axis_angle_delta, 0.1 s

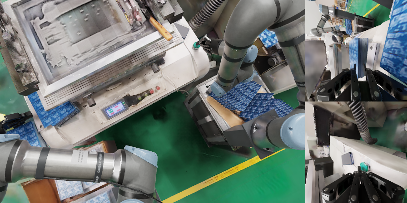R 550 -295 -145, 69 28 -67, -62 -26 -74, 0. L 551 646 -108, 12 -92 -37, -6 37 -93, 26. Camera 183 153 858, 17 -8 -98, -42 -91 0

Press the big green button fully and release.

right position: 0.0 -0.1 -1.6
left position: 0.0 0.0 0.0; rotation: -0.72 -0.30 0.62 0.1; gripper: 2.6
